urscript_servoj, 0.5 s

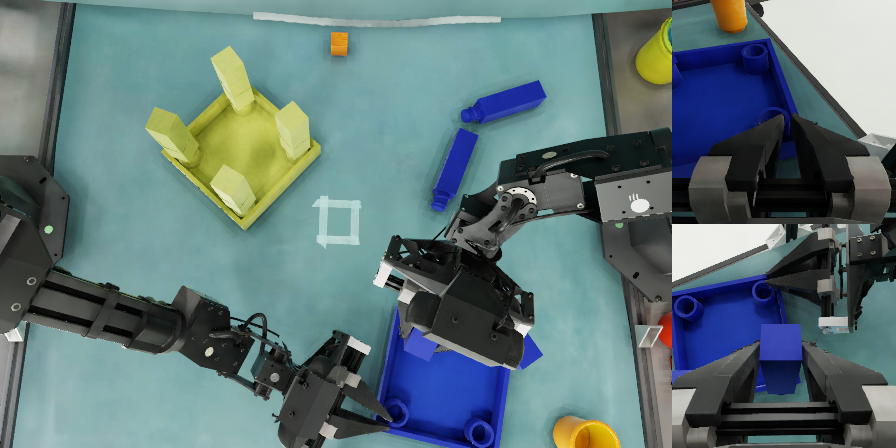R joints 4 1 31 48 49 -92, -141 -96 143, -58 25 -77, 40 92 0, 30. L joints -24 36 22 3 -40 -1, -245 -55 42, -42 -85 -33, -89 45 -1, 5. Camera -131 7 668, 21 -1 -98, 0 -100 1
servoj([0.0678, 0.0178, 0.5359, 0.8433, 0.8627, -1.6116]) # right
rq_move(140) # right
servoj([-0.4249, 0.6336, 0.3925, 0.0492, -0.6927, -0.0146]) # left
rq_move(236) # left

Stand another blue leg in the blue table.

servoj([0.0883, 0.0106, 0.5517, 0.8916, 0.8535, -1.6408]) # right
rq_move(188) # right
servoj([-0.4274, 0.6534, 0.3966, 0.0457, -0.6770, -0.0123]) # left
rq_move(237) # left
